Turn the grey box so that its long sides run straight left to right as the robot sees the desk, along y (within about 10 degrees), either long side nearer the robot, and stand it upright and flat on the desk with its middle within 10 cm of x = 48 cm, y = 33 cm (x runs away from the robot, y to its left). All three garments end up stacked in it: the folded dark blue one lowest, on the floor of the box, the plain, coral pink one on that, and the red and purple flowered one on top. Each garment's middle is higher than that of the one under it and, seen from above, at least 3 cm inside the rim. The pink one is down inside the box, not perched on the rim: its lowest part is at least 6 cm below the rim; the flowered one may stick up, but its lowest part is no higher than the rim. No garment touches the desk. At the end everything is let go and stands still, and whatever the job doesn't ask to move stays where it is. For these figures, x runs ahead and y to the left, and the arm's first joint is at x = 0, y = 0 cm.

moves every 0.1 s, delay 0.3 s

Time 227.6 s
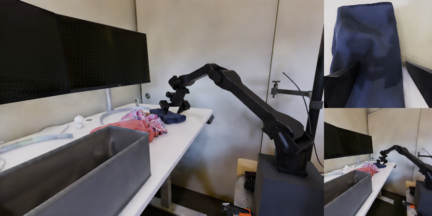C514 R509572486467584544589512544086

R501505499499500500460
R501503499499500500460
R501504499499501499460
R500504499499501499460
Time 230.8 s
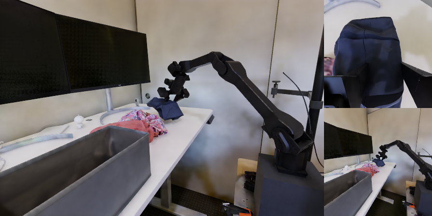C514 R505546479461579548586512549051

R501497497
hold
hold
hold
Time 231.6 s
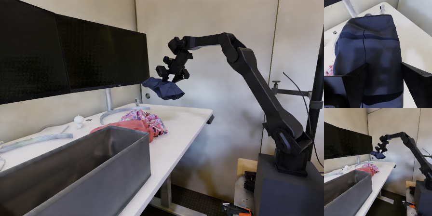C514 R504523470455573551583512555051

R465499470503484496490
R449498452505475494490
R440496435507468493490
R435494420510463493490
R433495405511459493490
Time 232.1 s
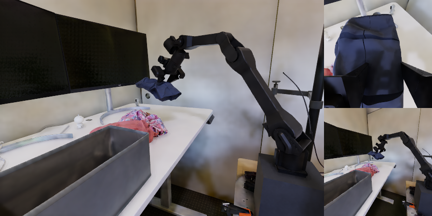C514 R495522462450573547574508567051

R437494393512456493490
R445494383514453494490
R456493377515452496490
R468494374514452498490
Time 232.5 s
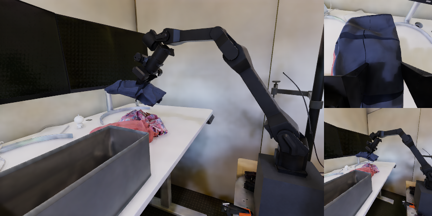C514 R470520428437573525529492595051

R481494377514454500490
R492494384513457502490
R501495395512461503490
R508495409510466503490
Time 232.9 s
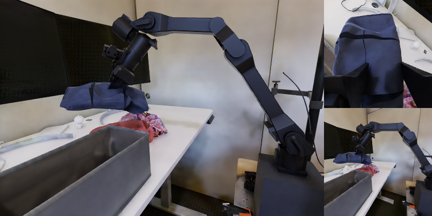C514 R454517379433574494463474589051

R512496426508472503490
R511497446506479503490
R507498469504487502490
R503500489502495500490
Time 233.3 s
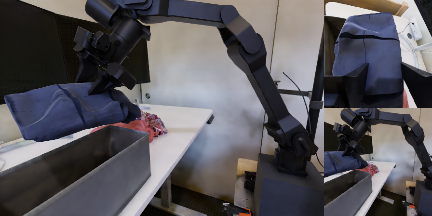C514 R455515339440574470425460553051

hold
hold
hold
hold
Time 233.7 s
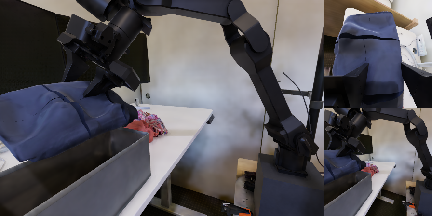C514 R457514328443574464419457539051

hold
R495525499499500494490
R490578498497500479490
R493622498495500467490
R500607500495501471490
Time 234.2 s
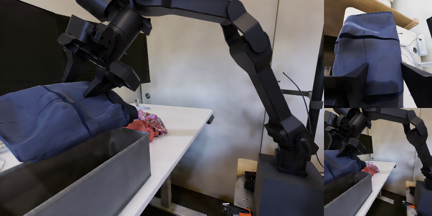C514 R457515328444575464418457539051

R503550500498501487490
R501507499
R500498499
hold
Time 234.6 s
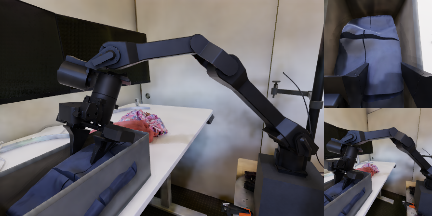C514 R457552328472588461410490542051

hold
hold
hold
hold
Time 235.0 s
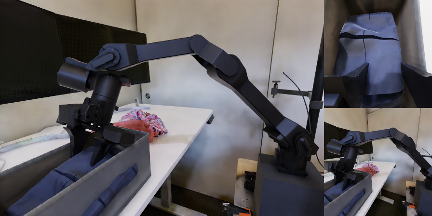C514 R457552327472588461410490542051

hold
hold
hold
hold
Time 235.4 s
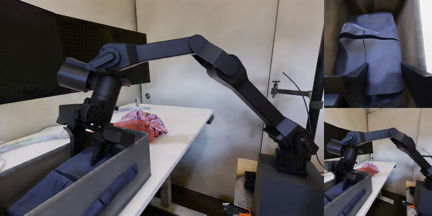C514 R457553327472588461410490542051

hold
R500499500500500500514
R500500499500500500512
R500500500500500500512
hold
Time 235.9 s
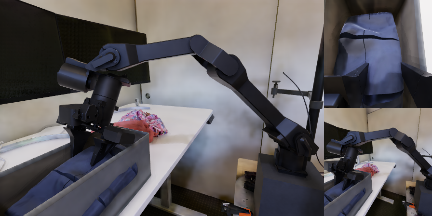C514 R457553327472588461410490542051

hold
hold
hold
R500494500499500501500
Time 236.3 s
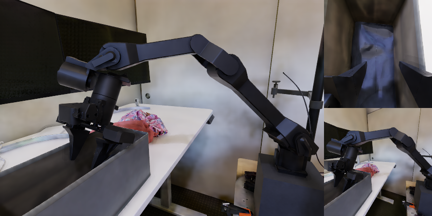C514 R457552327472587461410490542062

R500488500499499503500
R500485500499499504500
R500486500499499503500
R500486500499500503500
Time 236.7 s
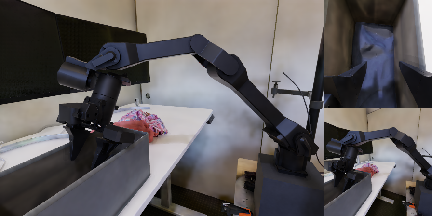C514 R457551327471587460410490542062

R500486500499500503500
R499485499499500504500
R499487499499499504500
R500486500499499504523
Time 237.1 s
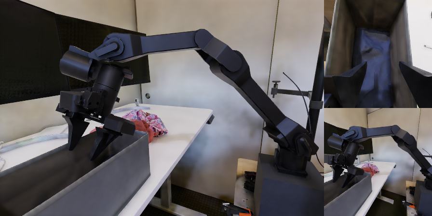C514 R457546327468585459410486541062

R500485500500499504523
R500488500500500503512
R500494500
hold
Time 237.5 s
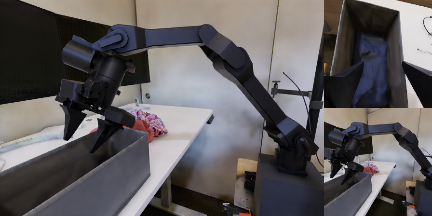C514 R456540327464583457410482541081

hold
hold
hold
R499499503499502500500
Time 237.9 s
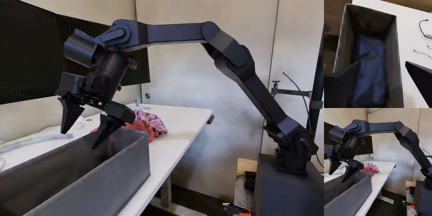C514 R456538327462582457411480541087

R496499513499507499500
R493499528498515497500
R490497543498523497500
R490498554497529496500
R491498562495533496500
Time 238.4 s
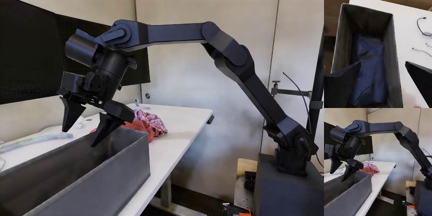C514 R455537330460582459414481546087

R494495569494536497500
R497495573494538498500
R501494574493538500500
R505494572493537501500
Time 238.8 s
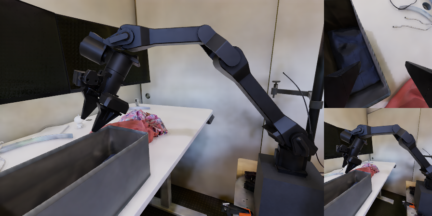C514 R452537352450583474439488578087

R508494568493535501500
R509494560494532502500
R509495550495527503500
R508497537496520502500
